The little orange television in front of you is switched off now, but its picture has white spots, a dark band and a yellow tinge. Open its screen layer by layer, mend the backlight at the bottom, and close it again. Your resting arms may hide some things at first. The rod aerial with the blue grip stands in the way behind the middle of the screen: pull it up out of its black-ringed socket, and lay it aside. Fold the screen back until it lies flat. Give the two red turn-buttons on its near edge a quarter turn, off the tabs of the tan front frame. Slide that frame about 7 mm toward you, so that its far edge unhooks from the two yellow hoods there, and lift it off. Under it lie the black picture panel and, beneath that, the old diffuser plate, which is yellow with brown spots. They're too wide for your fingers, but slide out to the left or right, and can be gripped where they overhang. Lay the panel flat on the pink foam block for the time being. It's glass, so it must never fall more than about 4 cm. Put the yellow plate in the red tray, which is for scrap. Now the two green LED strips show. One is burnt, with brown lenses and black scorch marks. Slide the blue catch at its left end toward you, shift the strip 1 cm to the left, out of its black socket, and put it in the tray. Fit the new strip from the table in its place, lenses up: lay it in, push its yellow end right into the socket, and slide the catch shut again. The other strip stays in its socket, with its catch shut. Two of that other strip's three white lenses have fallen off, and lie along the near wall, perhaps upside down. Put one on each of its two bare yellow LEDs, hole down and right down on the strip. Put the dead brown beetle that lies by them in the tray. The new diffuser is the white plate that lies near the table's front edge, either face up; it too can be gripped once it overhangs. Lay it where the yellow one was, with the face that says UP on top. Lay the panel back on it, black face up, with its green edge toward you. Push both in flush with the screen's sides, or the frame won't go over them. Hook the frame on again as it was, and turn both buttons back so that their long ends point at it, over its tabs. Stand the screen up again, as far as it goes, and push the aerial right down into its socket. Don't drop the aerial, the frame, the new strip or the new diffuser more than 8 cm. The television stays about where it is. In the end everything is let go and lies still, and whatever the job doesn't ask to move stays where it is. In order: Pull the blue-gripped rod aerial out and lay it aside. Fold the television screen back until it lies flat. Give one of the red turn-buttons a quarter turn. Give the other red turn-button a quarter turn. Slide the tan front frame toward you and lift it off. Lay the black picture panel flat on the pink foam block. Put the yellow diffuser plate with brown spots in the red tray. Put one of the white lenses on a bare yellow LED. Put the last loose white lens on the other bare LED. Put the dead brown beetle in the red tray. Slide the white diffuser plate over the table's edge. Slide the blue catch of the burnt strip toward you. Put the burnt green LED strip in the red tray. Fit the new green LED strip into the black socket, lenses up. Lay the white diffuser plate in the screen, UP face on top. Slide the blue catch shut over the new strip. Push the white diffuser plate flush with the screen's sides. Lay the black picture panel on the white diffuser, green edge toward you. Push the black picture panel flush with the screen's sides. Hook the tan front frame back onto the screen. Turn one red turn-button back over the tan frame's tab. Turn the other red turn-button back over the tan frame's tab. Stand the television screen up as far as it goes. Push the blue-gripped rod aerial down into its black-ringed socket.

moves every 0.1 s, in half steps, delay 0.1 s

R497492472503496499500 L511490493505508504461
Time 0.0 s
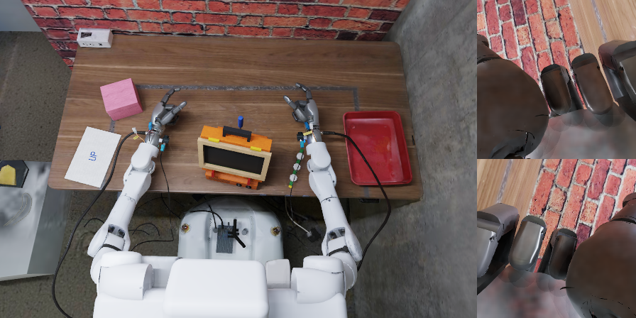C571 R558783417423482561451455425094e589760269 L456786412589483543470551580094e412760272

R493486443505492497500 L521482486510518509461
R494488429503490497500 L523478487511520510485
R492488426503490497500 L521476488511518510500
R493484424505490497500 L524478485511520512500
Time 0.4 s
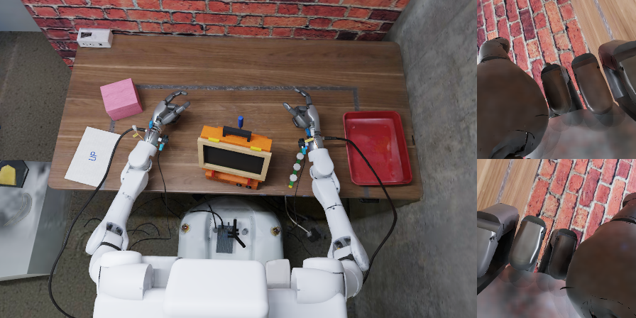C571 R557780407420482557455458422094e593759262 L460783409594486532477545586053e410758273

R492486426505490497500 L522478484511520512500
R492488426503490497500 L521476488513520511500
R492486426503488497500 L523476487513520511500
R494486429505490497500 L523478488511518510500
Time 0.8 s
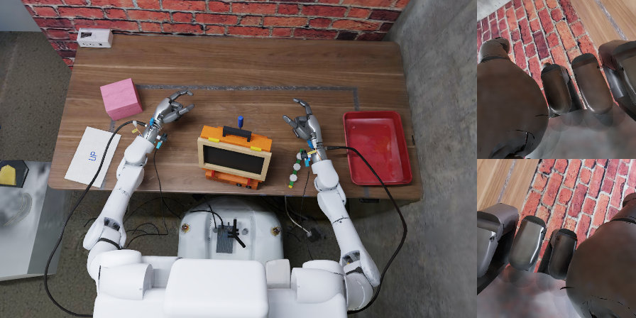C571 R555776393415482550460461417094e599757251 L465778406598491517487536592053e409756277

R494486429505490497500 L523476487511518510500
R491486424503490497500 L523476487511520510500
R492486426503490497500 L523476487511520510500
R492486428505490497500 L523476488513520513500
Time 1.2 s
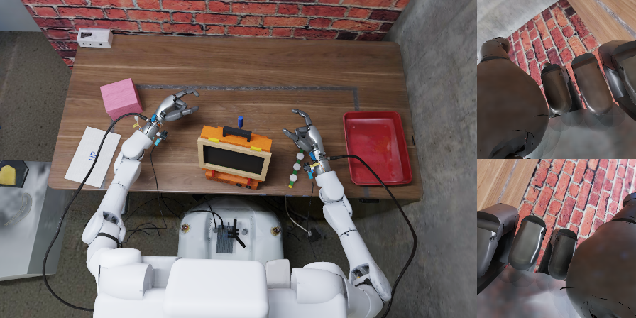C571 R553773379412482543465465413094e604753241 L470774402600497503498528596053e409754281

R492486426505490497500 L523476487513520513500
R494486429503490497500 L523474488511518510500
R492486428503490497500 L523474488511520510500
R492484426503490497500 L525474487513520511500
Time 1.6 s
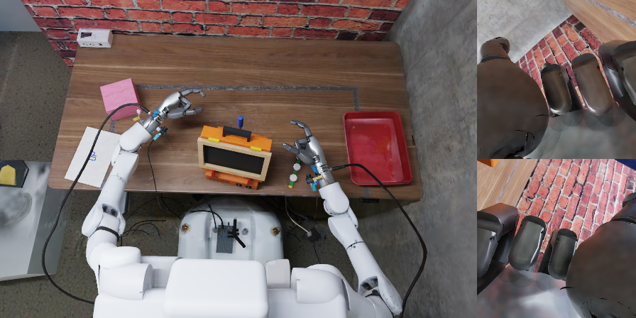C571 R551769365409482536470469410094e608748233 L475770399599505489510521597053e409751287

R492486428503490497500 L525474489511518510500
R492486428503488497500 L527474488511520510500
R492484426505488497500 L528474486513522511500
R492484428505490497500 L526472490514520509500
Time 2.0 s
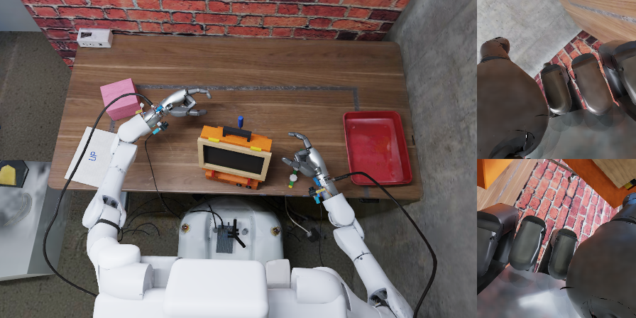C571 R550765351406482528477473407094e612742225 L480766395596514476523514596053e410747293

R495494456501494498500 L532468485513522511500
R497500484 L536466480517528514500
R501500498 L540460479518530514500
L541458484518528514500
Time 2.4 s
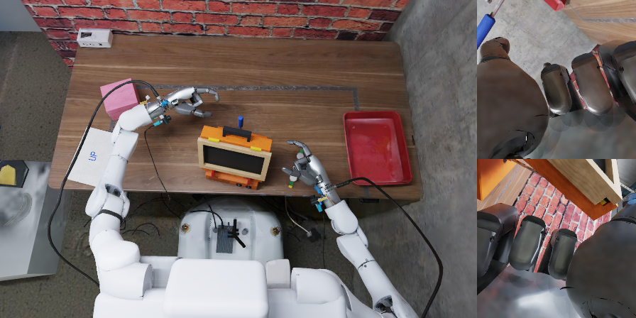C571 R549764344405483525480474406094e613738222 L487761391589525461539507592053e413743300

L526472492511518510500
L521476492510516508500
L523480488510518509500
L527474488511518510500
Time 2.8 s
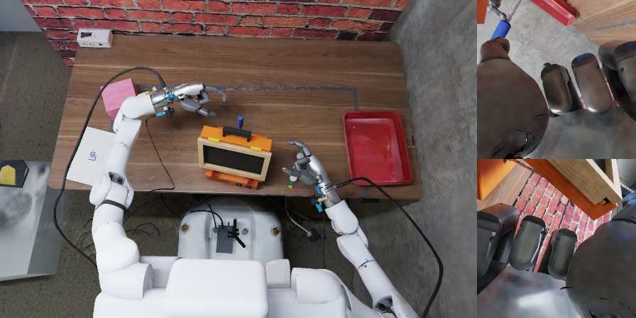C571 R549764344405483525480474406094e613738222 L492756388580535451551503586053e417737308

L516480497509510505500
L512486495505508504500
L513492494504510506500
L515488492505510504500
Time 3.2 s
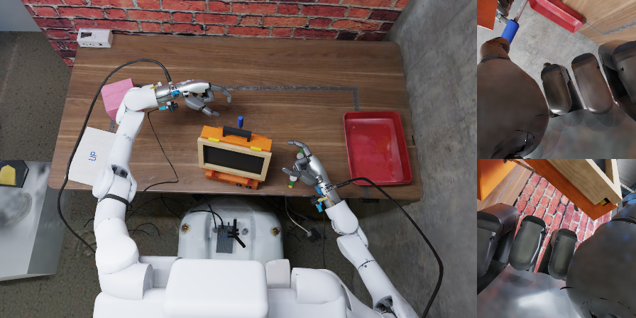C571 R549764344405483525480474406094e613738222 L495753386574541447558501581053e420733312

L514486496505508504500
L512488495505508504500
L510488495505508504500
L510490495505508504500
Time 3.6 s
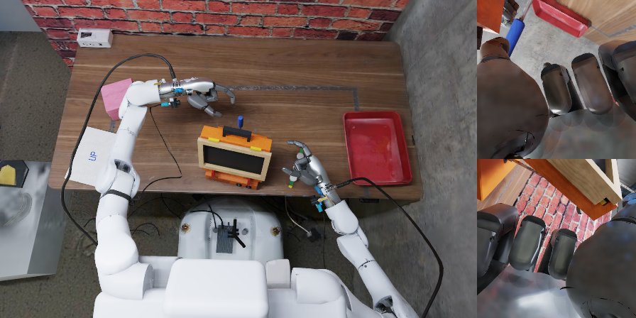C571 R549764344405483525480474406094e613738222 L498751385569545444563500577053e423730315

L508494496503504503500
L504496499
hold
hold
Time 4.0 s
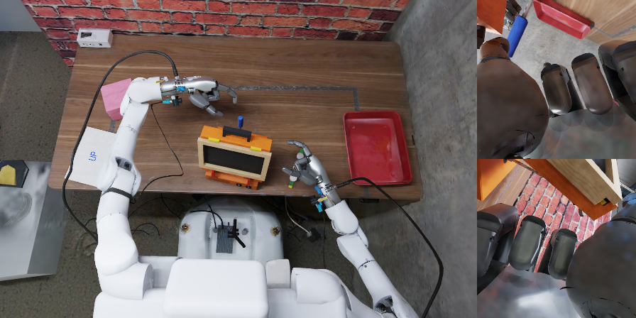C571 R549764344405483525480474406094e613738222 L499750384567547443565500576053e423730316

hold
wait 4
L517506487500500500488
L535512471500500500488
L541518457500502500495
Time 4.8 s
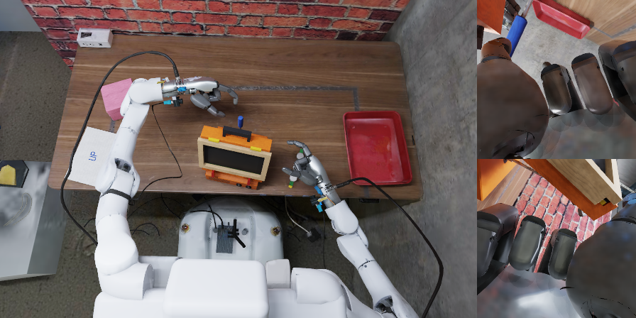C571 R549764344405483525480474406094e613738222 L502750383568547444564500577042e422732313

L542520455
L535516463
L527510469
L519504479
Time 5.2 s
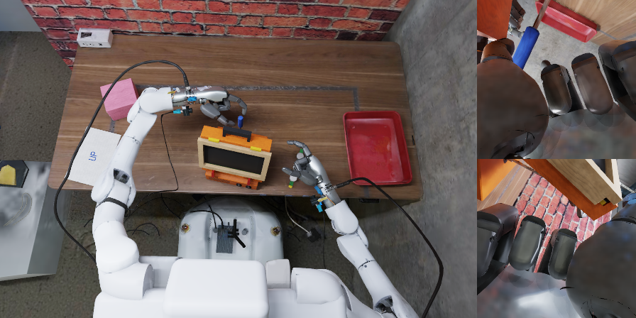C571 R549764344405483525480474406094e613738222 L509753376567547443565500576042e418737308

L516502484
L509502490500502500460
L503500497500502500460
L500498500500500500488
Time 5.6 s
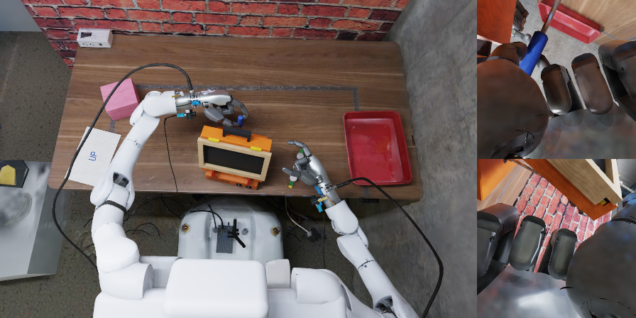C571 R549764344405483525480474406094e613738222 L511754374567547443565500576015e417739306

L500500500500500500488
L500500500500500500488
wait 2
R473500504
R447502508500502500500
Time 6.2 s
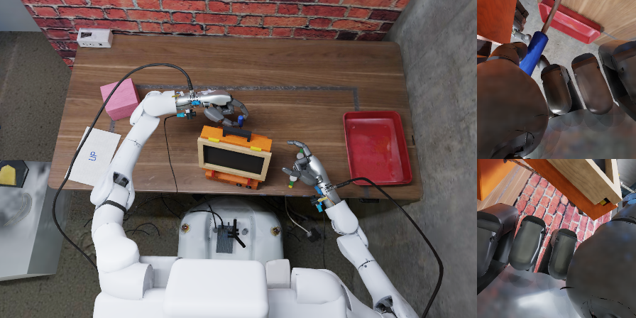C571 R548764344405483525480474406094e613739222 L511754374567547443565500576015e417739306

R432498507 L500488500
R434496508501502503500 L500478500
R458496507 L500480500
R468494508501500503492 L500478500
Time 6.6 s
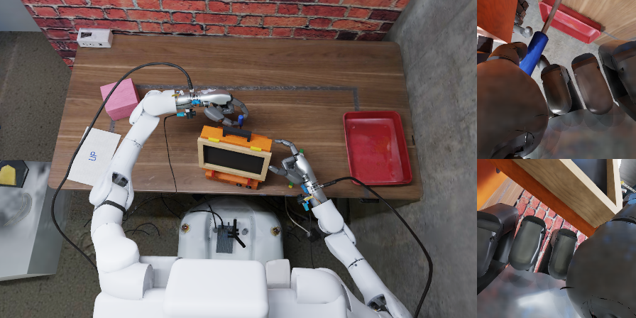C571 R536765346405483526479473406094e610743222 L511752374567547443565501576015e416738306

R469494511500502500492 L500472500
R479494508502500501477 L500464500
R492494504502500501481 L497464501
R503496503500500500494 L497468501
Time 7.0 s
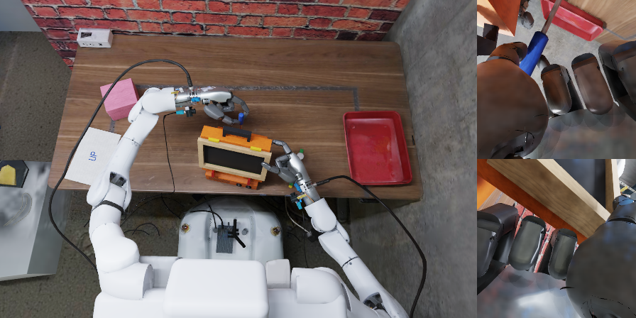C571 R533764347405483526479473406069e609744223 L511747374567547442565501576015e415738306

R501496503 L499478502
R502498501 L500482500
R502498501 L499482502
L497480501
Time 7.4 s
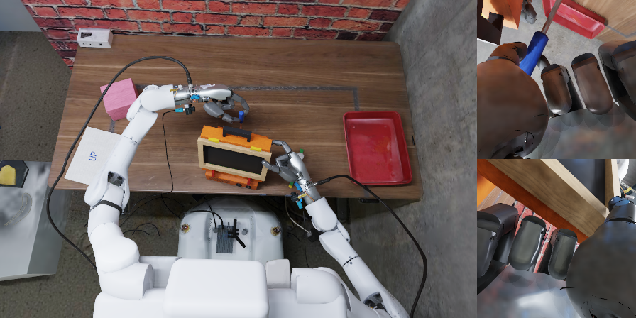C571 R533763347405483526479473406065e609744223 L511744374567547442565501576015e414737306

R502498501 L497478501
R502498501 L497478501
L499482502
L499490502
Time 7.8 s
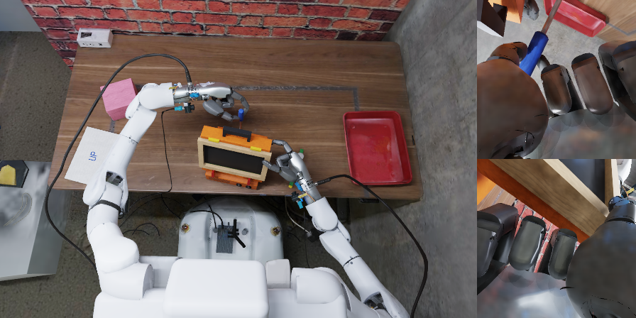C571 R533763348405483526479473406065e610744223 L511741374567547442565501576015e413736306

L500494500
L500494500
L500496500
L497496501
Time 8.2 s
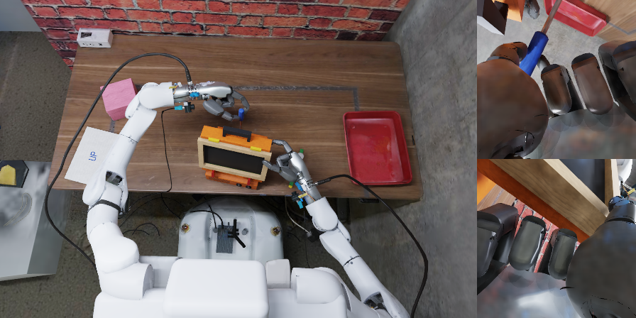C571 R533763348405483526479473406065e610744223 L511740374567547442565501576015e413736307

L497496501
L499496502
L499496502
L499496502
L499496502
L499496502
L500496500
L500496500
L500496500
L500496500
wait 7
L472504514511502510490
L447510527523504520490
L432510541530504524490
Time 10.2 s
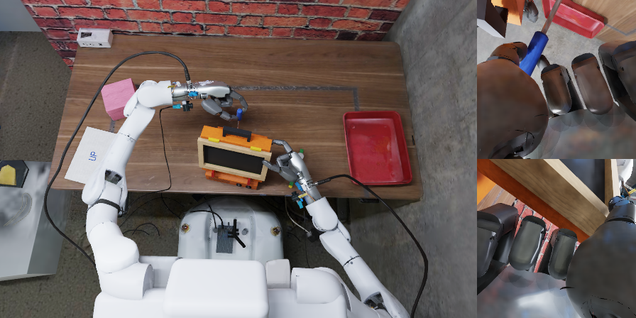C571 R533763348405483526479473406065e610744223 L506741375562556445567499575015e412733308

L432508541530504524490
L458502526517502514490
L460506525516502516490
L449518528524504523490
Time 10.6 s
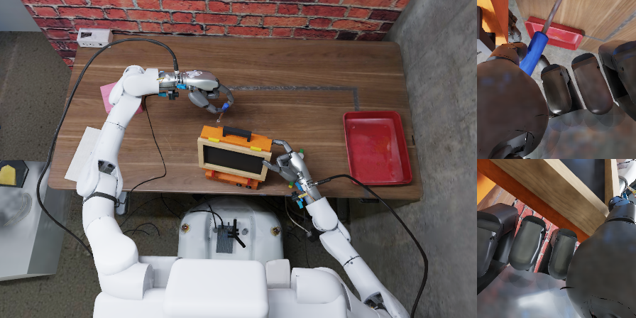C571 R533763348405483526479473406065e610744223 L497743381554570453568497573015e411726312

L441520538530504524490
L443524540530504524490
R506504521486500504500 L449536540527504526490
R510508539475500507500 L457538541526504523490
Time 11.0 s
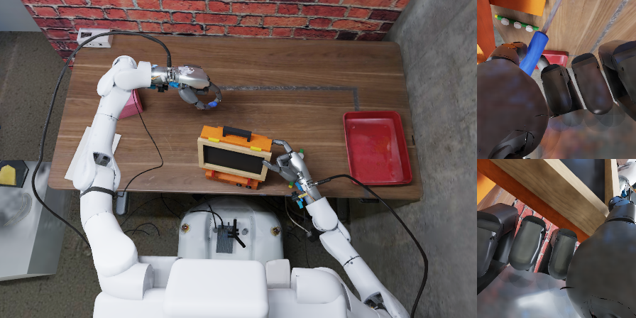C571 R534763348405483527479471407065e610744224 L486749388538586467571495570015e412720316

R508504532482500505500 L477524526517502514490
R508506532480502502500 L482528524515502513490
R512508540473502504500 L476546530522504518490
R512506535480500504500 L481538525517504514490
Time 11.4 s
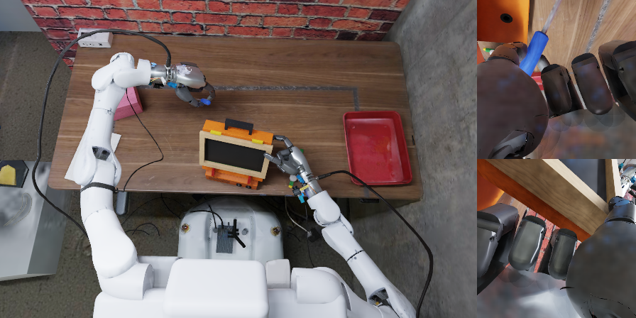C571 R535765355406484530481453414065e613741228 L478758395523595482574495567015e414716319

R510510535482500505500 L488536525515504511490
R511514537477502505500 L485548533518504516490
R512514535479502501500 L487546527517504514490
R510514535479500501500 L491542527517504512490
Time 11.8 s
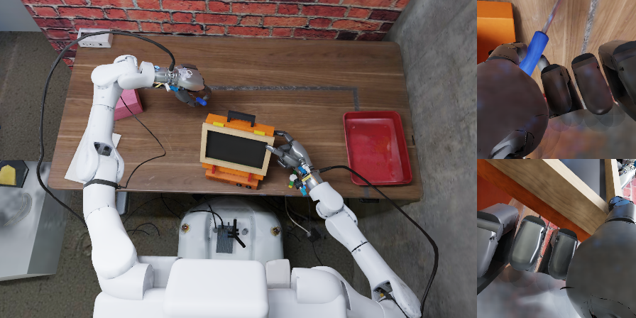C571 R536767360406484532483442420065e616739232 L475767400514599491575495565015e416714320

R511518537476500503500 L490552530518504514490
R512516535478500503500 L491554527518504516490
R510518533478502503500 L491558527518504516490
R512522533477502505500 L489562528518506516490e493506496
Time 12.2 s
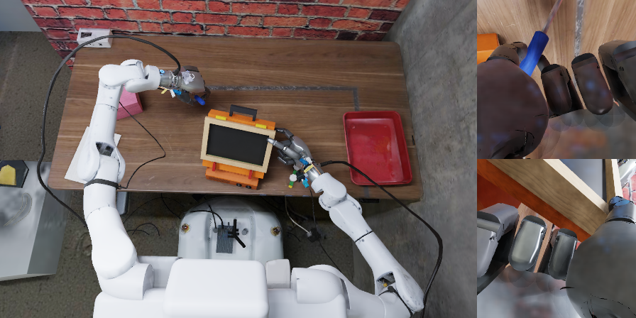C571 R537771367407487534486427433065e618737239 L472778408501600507578495563015e416714320

R510522533478502503500 L488564525516504516490e495506496
R510524533478500503500 L481564525518504521490
R511526531475500505500 L483566528518504521490
R511526531478502503500 L487566521515504518490
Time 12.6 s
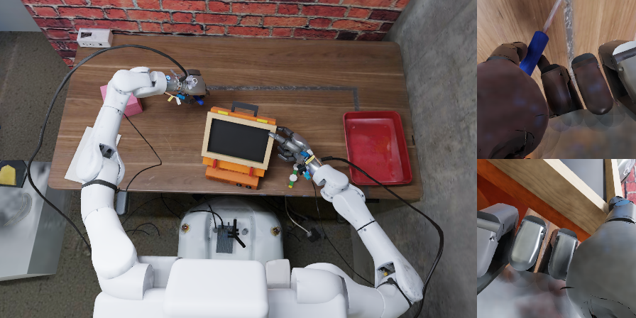C571 R539774372407489535489418444065e618737245 L469788414491598518579496561015e416716319

R512528529478502503500 L489566522516504516490
R510530528475500505500 L490568524518506516490
R508530526478500503500 L491570522517506518490
R508536528473502504500 L495568515512504514490
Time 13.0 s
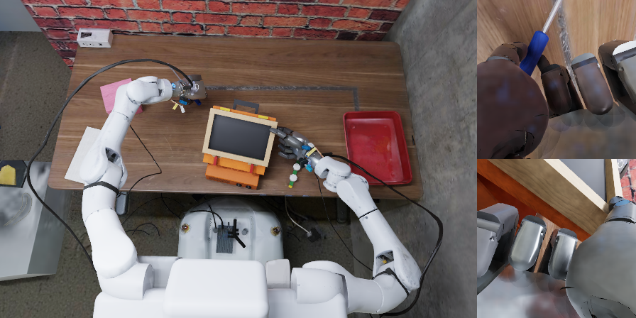C571 R540781377407492537492409460065e617738254 L465802421478592533581498558015e417720318

R507542530467502506500 L498566512510502509490
R507548530464500507500 L497562503504502506490
R507550530466500508500 L499556497
R507546525471502505500 L499542496
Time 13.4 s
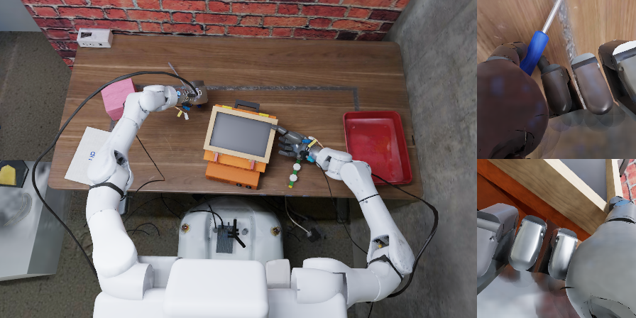C571 R541788381408495538497402480065e615739263 L465811423475589538582499557015e420723318

R506538521473502504500 L499532496
R502528513480500504500 L501522498
R502522513484500503500 L501520498
R501520511487500502500 L501512498499500502522
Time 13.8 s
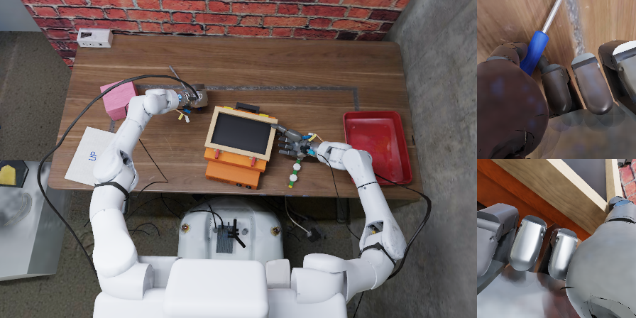C571 R542796383408499539501400499065e611740273 L465817423475589538582499557015e424724319

R501520511487500502500 L499504497499500502522
R499512508493500502500 L498500499500500500516
R501508504 L499500497
R500508500 L497486497
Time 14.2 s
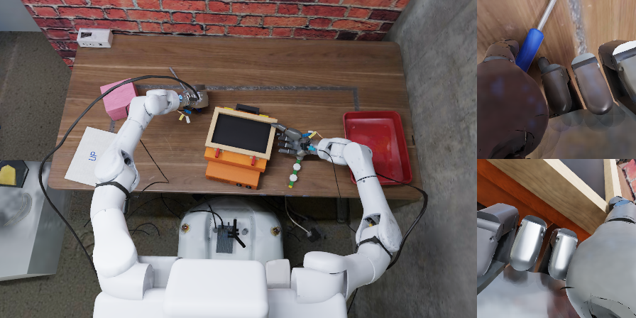C571 R542797385408499539502400504065e609740277 L465817423475589538582499557031e424724319

R500508500 L499476497
R500508500 L498474499
R500508500 L499486497
R500508500 L498486499
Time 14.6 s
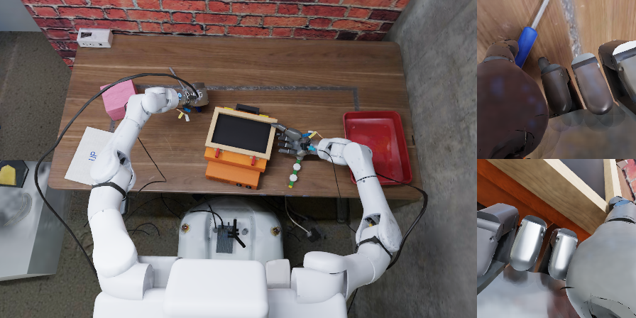C571 R542797385408499539503400504065e609740277 L465813423475589538582499557032e421724318

R500506500 L499486497
R500506500 L498486499
R500506500 L498486499
R500506500 L498486499
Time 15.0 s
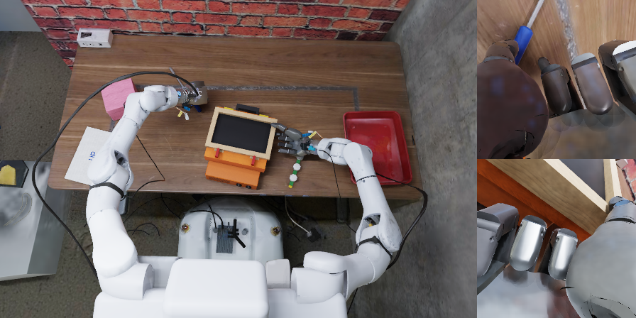C571 R542797385408499539503400504065e609740277 L465809423475589537582499557032e420723318

R500506500 L498486499
R501506498 L498492499
R501506498 L498496499
R501506498
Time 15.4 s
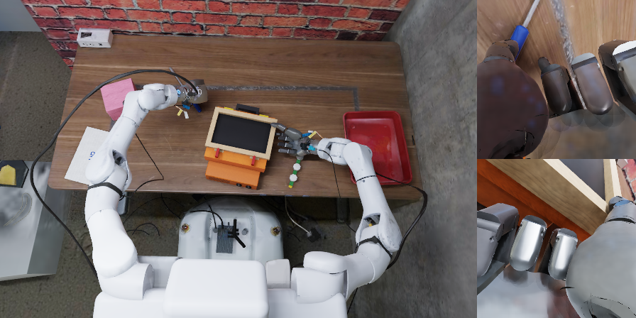C571 R542797385408499539502400504065e609740277 L465807423475589538582499557032e419722318

R501506498
R501506498 L497502497
R501506498 L497502497
R501506498
R501506498 L499504497
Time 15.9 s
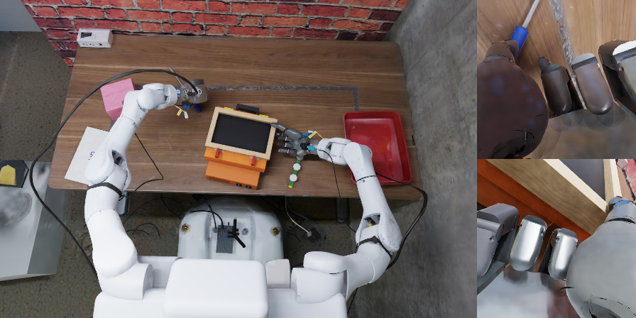C571 R542797385408499539502400504065e609740277 L465807423475589538582499557032e418722317

R501506498 L499504497
R501506498 L499504497
R501506498 L501504498
R501506498 L501504498
R501506498
R501506498
R501506498
R499502497501500498519 L499476483498500499507
R499500497503500499519 L500450468495502496507
R497494497504500499510 L498430466496504494500
R498488499 L495450482
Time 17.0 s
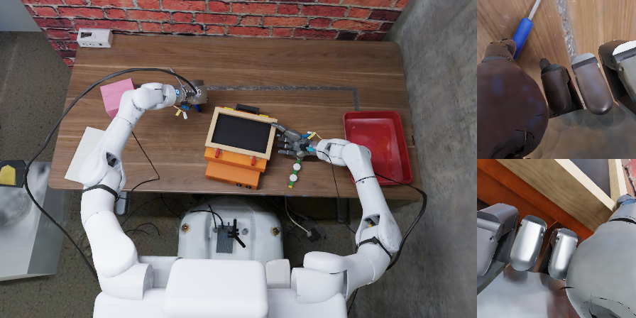C571 R541799384408501539501400503082e609740276 L465800417477591534583500556038e413722315

R498486499 L495454477497502495500
R497484501504500501500 L498450461494502494500
R497482501506500502500 L497438459496502494500
R499486502 L497458476
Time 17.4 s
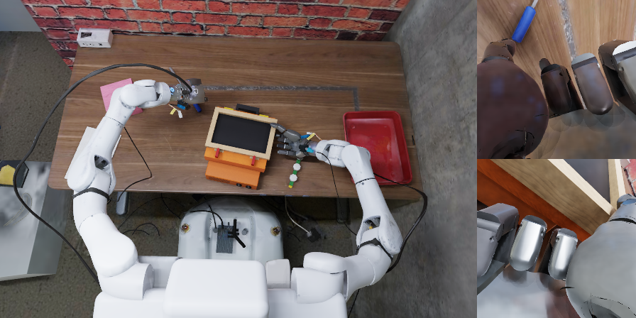C571 R541798383408500539500400501082e610740275 L465790411481593531583498555038e407721313

R515490499 L497462470497504495500
R528492497 L502458454494504494500
R539492496 L500448449494504492500
R528494497 L498466468496502494500
